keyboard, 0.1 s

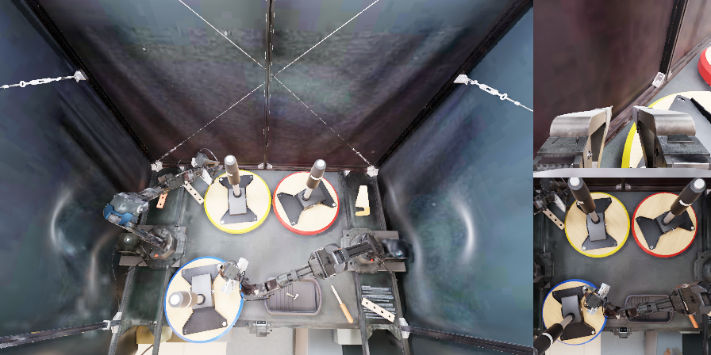R -178 1169 129, -79 40 47, -52 -2 -85, 12. L -211 1102 596, 69 41 59, 65 0 -76, 19. Camera 1240, 2 90 43, 100 -2 0

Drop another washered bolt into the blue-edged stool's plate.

R> x12 L> x1
